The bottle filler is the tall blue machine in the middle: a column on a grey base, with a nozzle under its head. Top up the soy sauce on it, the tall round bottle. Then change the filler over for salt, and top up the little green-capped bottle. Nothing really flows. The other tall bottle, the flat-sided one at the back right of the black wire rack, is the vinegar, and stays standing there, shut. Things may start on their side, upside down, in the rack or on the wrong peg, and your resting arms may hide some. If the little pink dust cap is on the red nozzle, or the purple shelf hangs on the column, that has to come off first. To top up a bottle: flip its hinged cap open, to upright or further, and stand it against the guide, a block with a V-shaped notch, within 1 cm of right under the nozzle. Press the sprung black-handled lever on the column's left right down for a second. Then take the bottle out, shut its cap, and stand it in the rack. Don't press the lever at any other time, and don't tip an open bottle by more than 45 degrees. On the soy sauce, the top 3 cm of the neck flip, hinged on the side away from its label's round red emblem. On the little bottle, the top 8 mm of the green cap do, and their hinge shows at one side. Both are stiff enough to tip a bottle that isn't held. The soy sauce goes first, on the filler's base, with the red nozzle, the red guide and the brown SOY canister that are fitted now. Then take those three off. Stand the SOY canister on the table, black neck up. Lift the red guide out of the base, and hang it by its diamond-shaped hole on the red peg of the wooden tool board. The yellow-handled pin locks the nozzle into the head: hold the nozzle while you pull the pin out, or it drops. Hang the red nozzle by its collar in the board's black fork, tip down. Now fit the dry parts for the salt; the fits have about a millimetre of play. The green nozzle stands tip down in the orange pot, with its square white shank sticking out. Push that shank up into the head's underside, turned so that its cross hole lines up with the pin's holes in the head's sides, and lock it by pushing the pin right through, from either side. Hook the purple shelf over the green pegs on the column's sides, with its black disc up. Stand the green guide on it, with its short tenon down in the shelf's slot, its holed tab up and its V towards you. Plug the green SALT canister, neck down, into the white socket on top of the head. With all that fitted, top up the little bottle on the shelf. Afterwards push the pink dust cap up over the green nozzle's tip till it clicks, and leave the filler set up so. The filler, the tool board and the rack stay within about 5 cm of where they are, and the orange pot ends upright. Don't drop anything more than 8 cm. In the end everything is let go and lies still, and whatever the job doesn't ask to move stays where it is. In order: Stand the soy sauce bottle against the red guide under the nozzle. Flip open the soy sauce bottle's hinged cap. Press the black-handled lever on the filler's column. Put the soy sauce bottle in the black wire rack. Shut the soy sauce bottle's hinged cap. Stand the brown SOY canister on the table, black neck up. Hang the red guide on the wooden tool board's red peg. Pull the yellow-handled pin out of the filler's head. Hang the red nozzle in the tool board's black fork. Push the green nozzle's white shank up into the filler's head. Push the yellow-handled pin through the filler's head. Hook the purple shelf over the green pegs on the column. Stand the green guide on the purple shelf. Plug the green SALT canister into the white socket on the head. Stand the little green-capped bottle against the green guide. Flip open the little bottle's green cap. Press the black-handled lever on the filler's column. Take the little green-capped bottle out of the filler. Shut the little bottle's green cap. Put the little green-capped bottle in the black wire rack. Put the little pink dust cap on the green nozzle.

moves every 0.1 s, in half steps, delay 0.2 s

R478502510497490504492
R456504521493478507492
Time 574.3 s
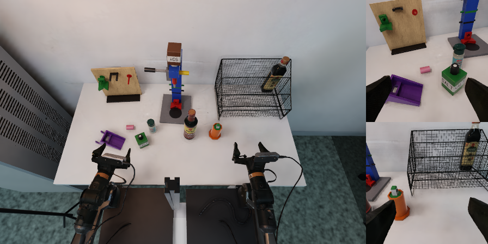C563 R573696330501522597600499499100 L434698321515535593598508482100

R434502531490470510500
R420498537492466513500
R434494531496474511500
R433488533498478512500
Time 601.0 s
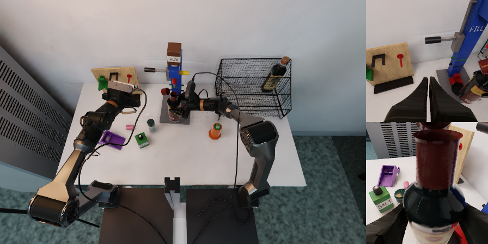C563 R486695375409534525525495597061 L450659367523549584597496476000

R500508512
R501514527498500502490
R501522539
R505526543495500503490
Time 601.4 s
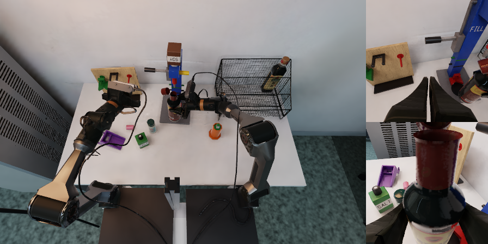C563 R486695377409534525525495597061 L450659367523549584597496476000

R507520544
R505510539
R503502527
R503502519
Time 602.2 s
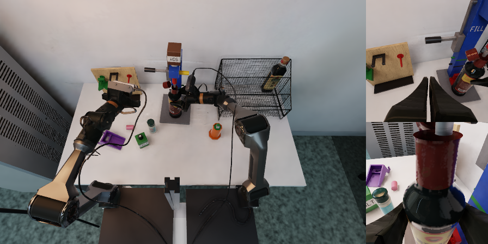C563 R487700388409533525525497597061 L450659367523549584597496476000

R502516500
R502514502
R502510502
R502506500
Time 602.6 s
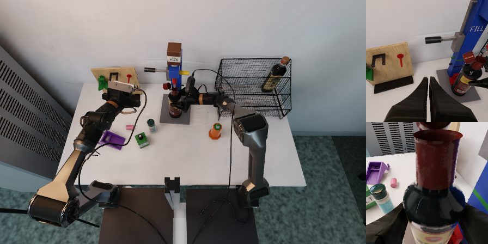C563 R487703388409534524525498597061 L450659367523549584597496476000

R502506500
R502506500
R504508501
R504506501500500500514
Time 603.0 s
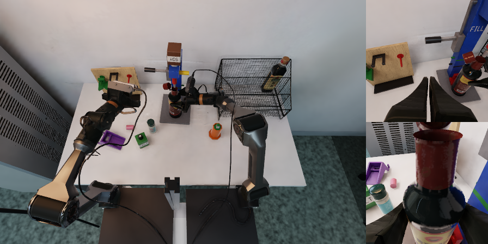C563 R486703388409533524525498597061 L450659367523549584597496476000

R502506500500500500512
R502508500500500498508
R509542497496502489500
R511562496490502486500
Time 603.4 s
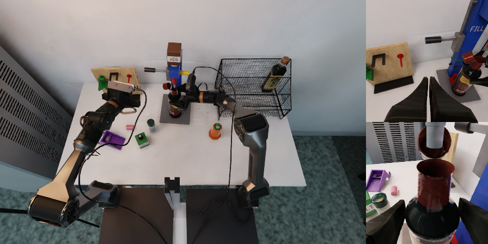C563 R485694389407525525524495597072 L450659367523549584597496476000

R511560498490502486500
R509550497492502488500
R506532499495502493500
R502514498
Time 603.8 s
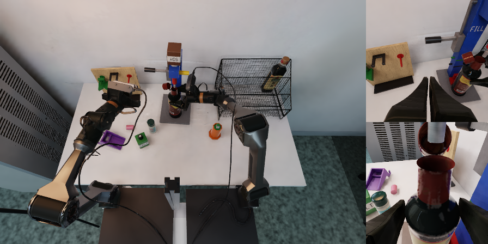C563 R486700388408530524524496597072 L450659367523549584597496476000

R500502500
hold
hold
hold
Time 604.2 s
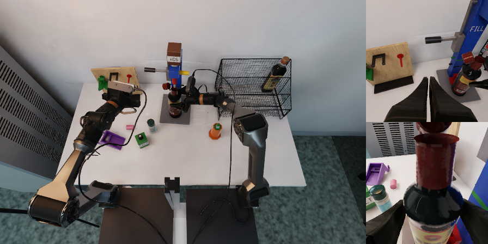C563 R487702388408532524525497597072 L450659368523549584597496476000

L509502528508500499500
L521504556516498499500
L522502561519498497500
L527498568523500496500
L530496572525502494500
L534496583527504495500
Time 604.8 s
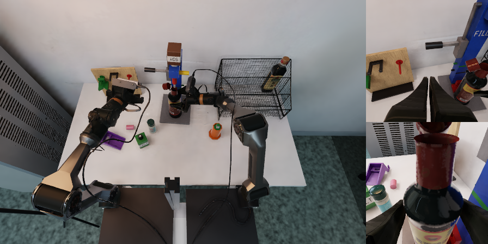C563 R487702388408532524525497597072 L453661377522543588597497476000

L527492564523504496500
L526486563525508494500
L519482542519508493500
L525484555522514492500
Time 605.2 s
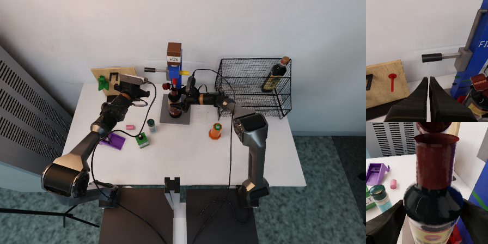C563 R487702388408532524525497597072 L458664388524534591597498475000

L527486566524516490500
L523486555522514492500
L522486550520518491500
L520484548520518491500
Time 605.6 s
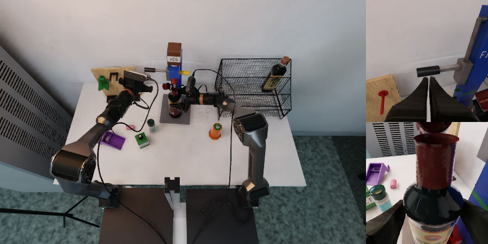C563 R487702388408532524525497597072 L461665396532524592595497468000

L520484548518520491500
L517484540516518493500
L515484533514518492500
L512484526513516494500
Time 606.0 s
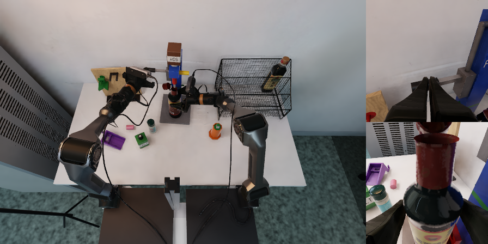C563 R487702388408532524525497597072 L463665403540518590591497460000

L511484520511514494500
L509486518511514496500
L507486516509512495500
L508486514511514496500
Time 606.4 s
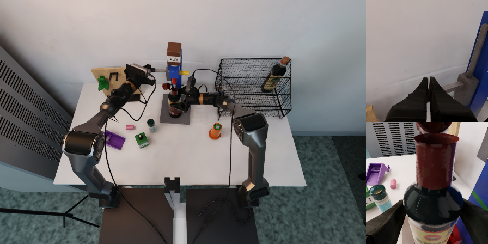C563 R487702388408532524525497597072 L465665407547513587588496453000

L508486514511518494500
L507486509511516496500
L506488503509514495500
L504486501507510497500
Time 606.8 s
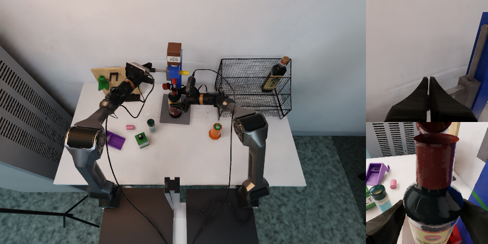C563 R487702388408532524525497597072 L465666409554509584584497446000

L502484498505506497500
L500486498
L500486500
L500486500
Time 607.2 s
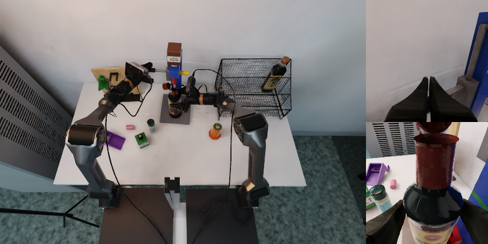C563 R487702388408532524525497597072 L466666409557508582582497443000

L500488500
L500492500
L500494500
hold
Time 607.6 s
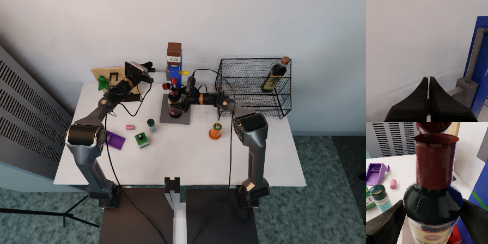C563 R487702388408532524525497597072 L466665409558507581582497442000

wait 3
L496518501
L493538505500498500500
L493556503
L495566503
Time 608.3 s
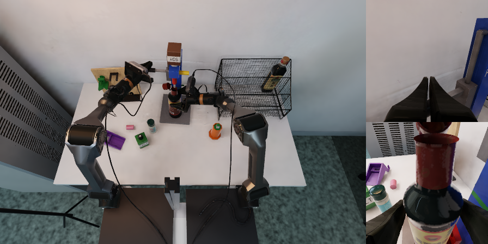C563 R487702388408532524525497597072 L465666409558505581581497442000

L498556502
L500546500
L502554500494498501500
L504558501491498503500
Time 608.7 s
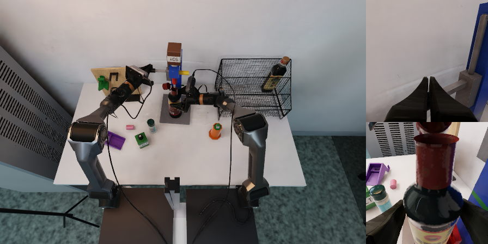C563 R487702388408532524525497597072 L465670409558502581581498442000

L504560503491496503500
L502556502491496503500
L504556501491498503500
L506556499489498502500
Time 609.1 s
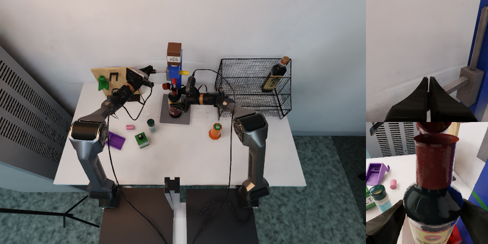C563 R487702388408532524525497597072 L465673410557501582582498443000

L506556499489498502500
L506554499489498504500
L506552499489498504500
L506550499489500504500
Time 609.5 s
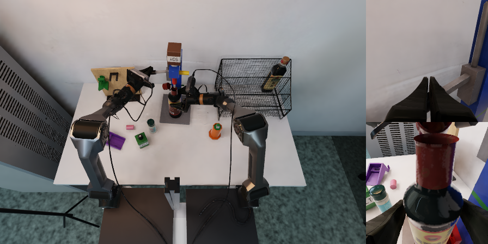C563 R487702388408532524525497597072 L465674410557500582582498443000

L506548499489500504500
L506548499489500504500
L505546497489500504500
L505540497489500504500
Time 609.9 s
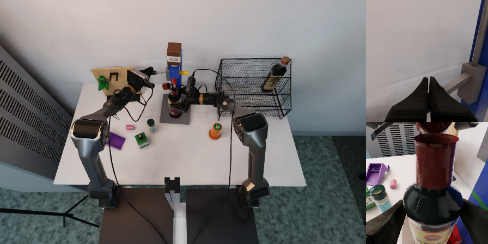C563 R487702388408532524525497597072 L466675410557501582582497443000

L502532498491498505500
L502522498493498503500
L500516500
L498510500
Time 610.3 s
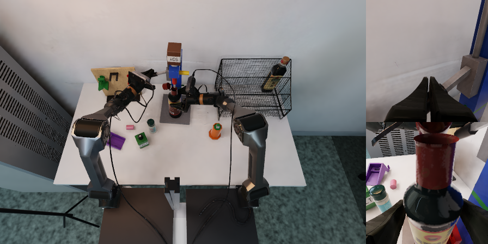C563 R487702388408532524525497597072 L466678410557504582582497443000

L500508500
L500510500
L500508500
L500506498
L500506498
L500506498
L500506498
L494486499
L488464498
L488446498
L488426498
L492416499
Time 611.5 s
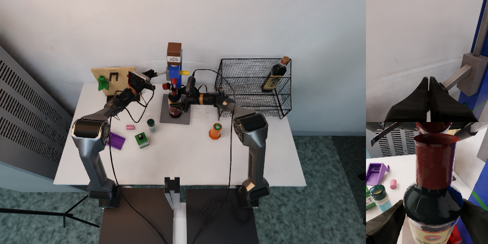C563 R487702388408532524525497597072 L465678410556509582583495444000

L494412499509502497500
L496418499511502498500
L496424499511502498500
L496434497511502498500
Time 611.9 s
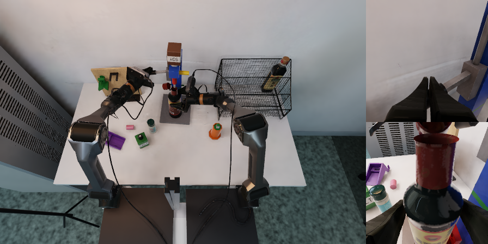C563 R487702388408532524525497597072 L465672410556511582583495444000

L496440497511502496500
L496444497513502496500
L496444497513502496500
L498444498513502496500
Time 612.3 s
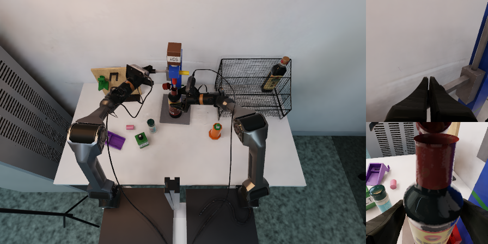C563 R487702388408532524525497597072 L465671410556512582583495444000

L498444498513502496500
L498452498511502496500
L498466498509502497500
L498474498507500497500
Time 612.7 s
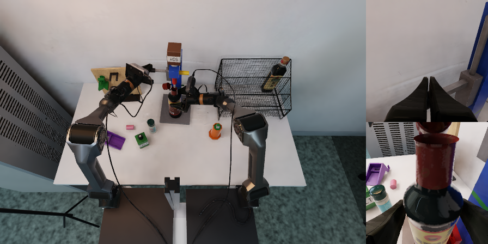C563 R487702388408532524525497597072 L465668410557509582582496444000

L500478498507502497500
L502484498
L500492500
hold
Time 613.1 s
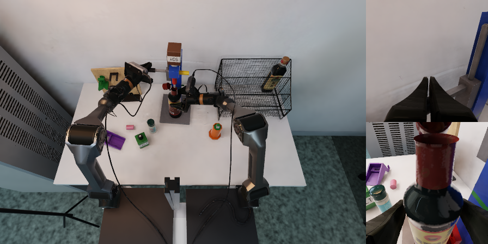C563 R487702388408532524525497597072 L465665410557507582582497443000

hold
hold
R500500500500500500475
R500500500500500500475
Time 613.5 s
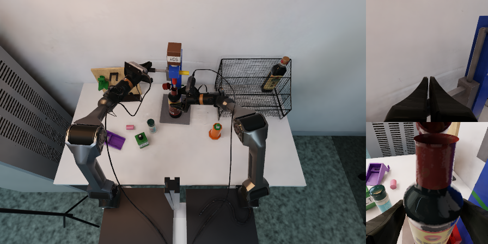C563 R487702388408532524525497597072 L465665410558506582582496443000

R502500500500500500486
R500500500500500500487
R500500500500500500487
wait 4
R502486500 L505504470498502502500
R500470498 L512508441495504503500
R500472498 L511508447495504503500
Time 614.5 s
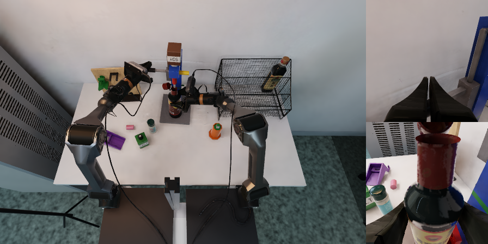C563 R487702388408532524525497597062 L465665408557507582582496443000

R500468498 L515512440495506503500
R500462498504500503490 L518520430495508503500
R498458498 L524526421493510503500
R498458498 L525526415495510503500
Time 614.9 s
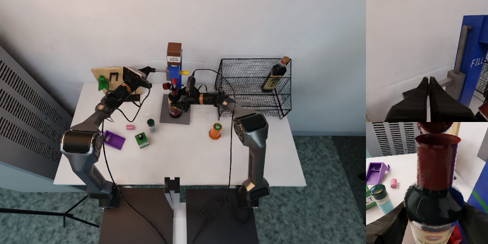C563 R487702388409534524525498597062 L465666397559509580581496441000

R498458498 L525524413495510503500
R498460498506500503490 L523524415495510503500
R497458483506500503490 L523524415495510503500
R496458467505498505490 L523526413495510503500
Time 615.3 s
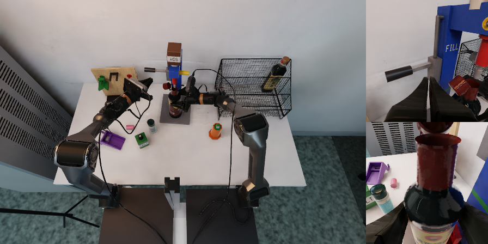C563 R487702388409534524525498597062 L468669385562512577578497438000

R492460462505498505490 L520526420495508503500
R490454454507496507490 L520526420495508503500
R485448447505496509490 L520526418495510503500
R483448456504496511490 L517520440496508501500
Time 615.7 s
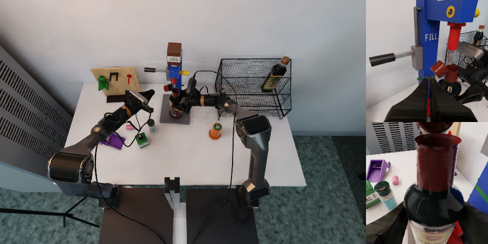C563 R489702384411537525526497596062 L471672372565514575576496435000

R481442456506500511490 L519516447496508501500
R482438454508504512490 L522516445496508501500
R483442444508514514490 L523516447497508504500
R482444438508522514490 L520514457497506504500
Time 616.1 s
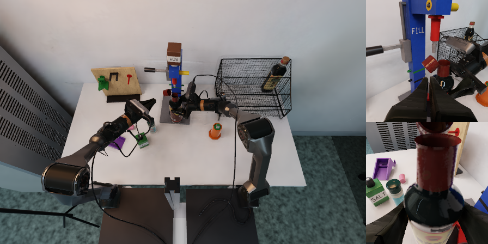C563 R488702375412539527529498596062 L474674361569515571572496431000

R481444456509518516490 L513512474
R482446462509516516490 L506514487
R483446467509514516490 L501514494
R487448467510514514490 L501514496
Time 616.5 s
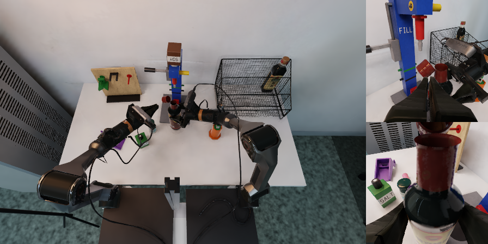C563 R487702368415540536538499592062 L476674357570515570571497429000

R485444479512508514490 L501514496
R482434485513504517490 L501514496
R478426486515502519490 L500512498
R478426486515502519490 L500508498
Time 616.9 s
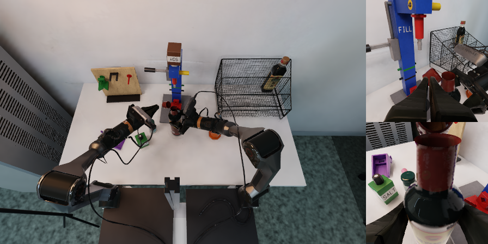C563 R489706363420543542546499589062 L476674357570516570571497430000

R478430484515502519490
R477428490515500519490
R479428492515500519490
R479426492515500519490
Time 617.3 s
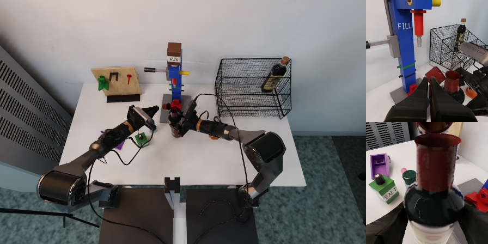C563 R489706360423544546550499586062 L476675357570517570571496430000

R477428492515500519490
R476426496515498521490
R476426500517496521490
R477426502517494521490
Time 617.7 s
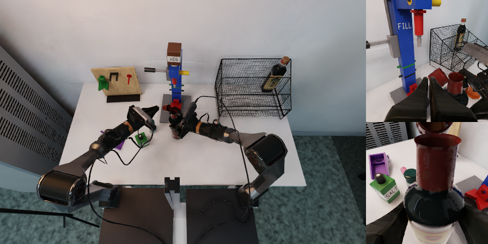C563 R489706359424545547553499585062 L476675357570517570571496430000

R477426502517494519490
R477426502517494519490
R477434502515494519490
R479446502511494516490
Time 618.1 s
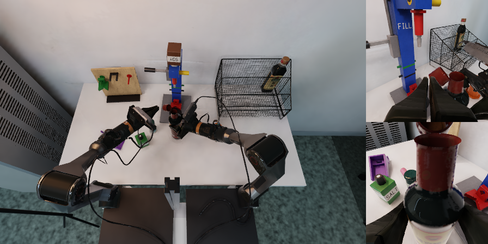C563 R489704359424543548553498585062 L476675357570517570571496430000

R484462501508496512490
R489478502505498507490
R496492501
hold
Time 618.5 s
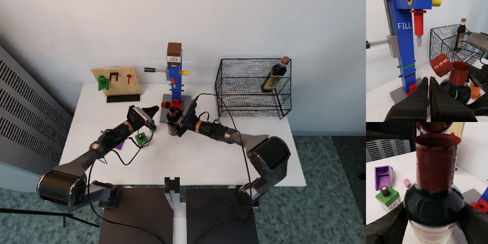C563 R486697359420535548551498586062 L476675357570517570571496430000

hold
hold
L510506512
L523510522
L528514527
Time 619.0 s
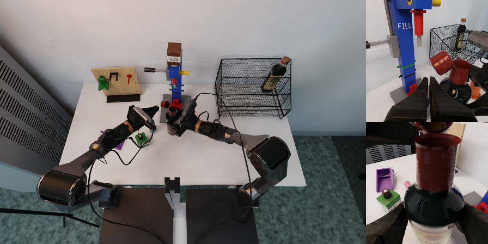C563 R486697359419534548551498586062 L476675357570517570571496430000

L527510531
L521508528
L516506523
L509504516
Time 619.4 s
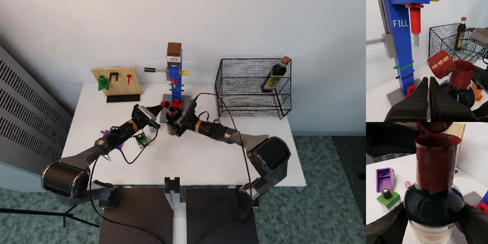C563 R486697359419534548551498586062 L481678360570517569571497429000

L506500511
L501486508
L499472508
L499462506
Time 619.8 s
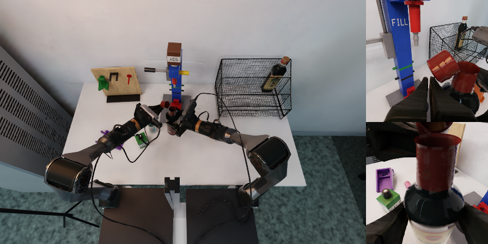C563 R486697359420534548551498586062 L481678362570518570571496430000

L504454503
L508448499
L513444496506502499500
L518446491506504499500
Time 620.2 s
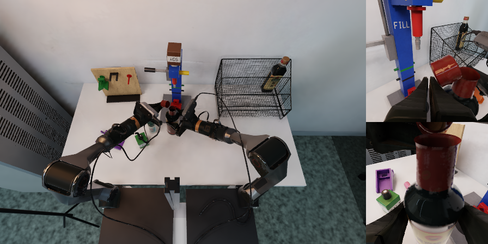C563 R486696359420534549551498586062 L481673362569519570572496431000

L522448490504504499500
L527454486
L529458485
L536462480
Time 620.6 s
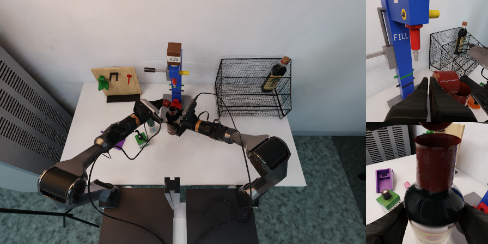C563 R486696359420534549551498586062 L483668362568518571572496431000

L543466477503506496500
L545476475
L538486480
L524492488
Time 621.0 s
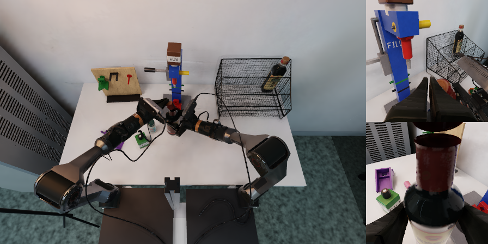C563 R486697359420535548551498586062 L489664358570517569571496429000

L517494493
L515498495
L515498495
L515500496
